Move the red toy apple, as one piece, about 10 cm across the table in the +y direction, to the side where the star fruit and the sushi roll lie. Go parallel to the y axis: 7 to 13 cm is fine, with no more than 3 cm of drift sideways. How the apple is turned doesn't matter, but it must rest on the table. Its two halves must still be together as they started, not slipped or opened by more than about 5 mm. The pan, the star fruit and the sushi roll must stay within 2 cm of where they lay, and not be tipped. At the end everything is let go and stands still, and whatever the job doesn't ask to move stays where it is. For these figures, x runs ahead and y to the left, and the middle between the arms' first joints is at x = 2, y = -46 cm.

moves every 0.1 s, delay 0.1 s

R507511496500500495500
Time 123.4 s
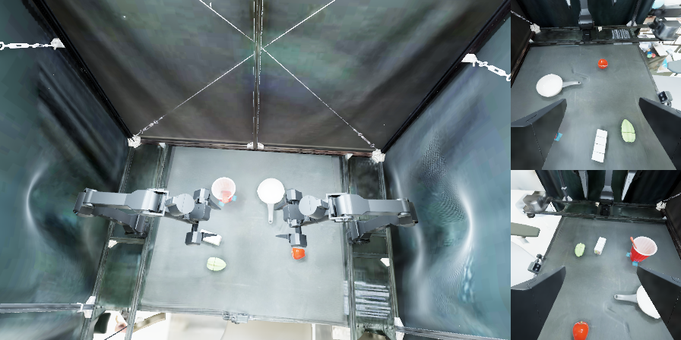C566 R519756310424565498496499600086 L470761313576565493491500400087

R514521492500501490500
R523536487500501483500
R528545485500501479500
R530551484500501478500
R529551484500502478500
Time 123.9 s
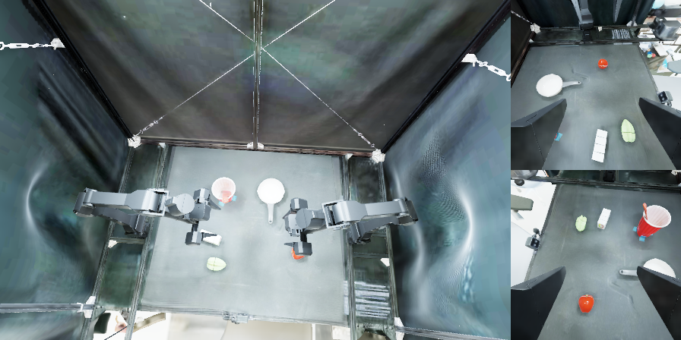C566 R530773304444583499497499600086 L470761313576565493491500400087

R527552485500502477500
R525553486500502477500
R522555489500501477500
R520556490500502477500
R515551492500501480500
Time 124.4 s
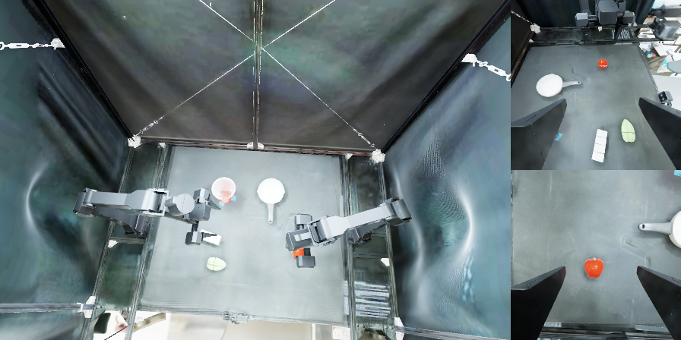C566 R543803298484599501500499600086 L470761313576565493491500400087

R510546495500501482500
R505534497500502487500
R503525498500501490500
R501512499500500496500
R500504500
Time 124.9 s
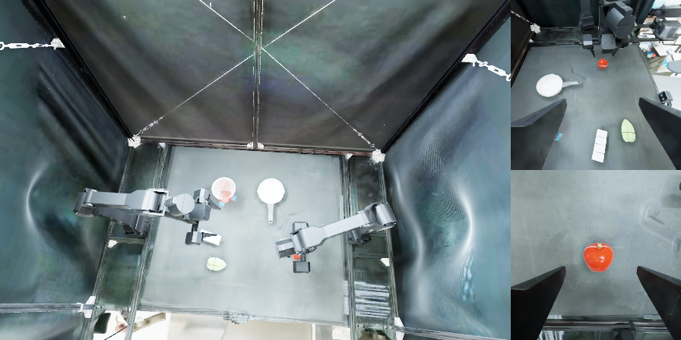C566 R546816297502600502501498600086 L470761313576565493491500400087

hold
hold
hold
R500511499
R500521498499498500500
R500531498500498499495
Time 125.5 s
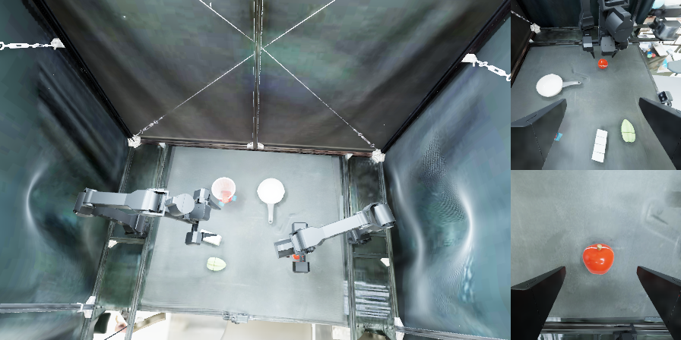C566 R545821297502600501500499600085 L470761313576565493491500400087

R500536499500498499495
R500530500500499500492
R501522500500500500494
R500511500500500500495
R500505500500500500492
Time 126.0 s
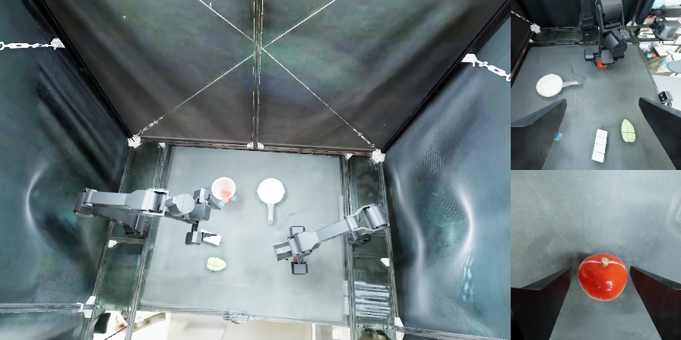C566 R546833297502600501499499600069 L470761313576565493491500400087

R499500500500500500492
R500500500500500500492
R500500500500500500492
R500500500500500500492
R500500500500500500492
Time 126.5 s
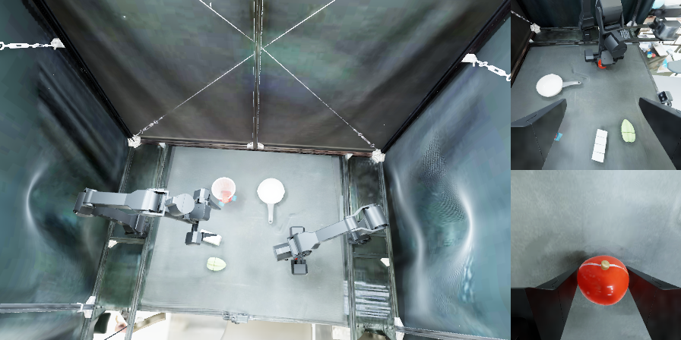C566 R546833297502600501499499600053 L470761313576565493491500400087

R500500500500500500495
R500500500500500500495
R500500500500500500492
R500500500500500500495
R500500500500500500495
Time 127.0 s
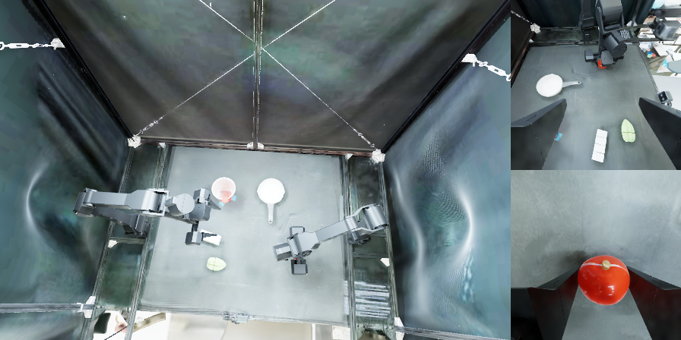C566 R546833297502600501499499600051 L470761313576565493491500400087

R500500500500500500495
R499493500500500500506
R497485500
R485481500
R477482501
